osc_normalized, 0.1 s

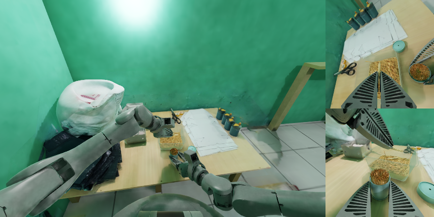R 533 -43 30, 79 42 -44, 47 -88 0, 48. L 631 -24 111, 45 -48 -75, -86 -3 -50, 4. Base. Camera 37 27 678, 84 0 -54, 0 -100 0

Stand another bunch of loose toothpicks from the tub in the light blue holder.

[0.000, 0.000, 0.000, 0.000, 0.000, 0.000, 0.24, -0.049, -0.006, 0.020, 0.080, -0.096, -0.131, 0.98, 0.000, 0.000, 0.000]
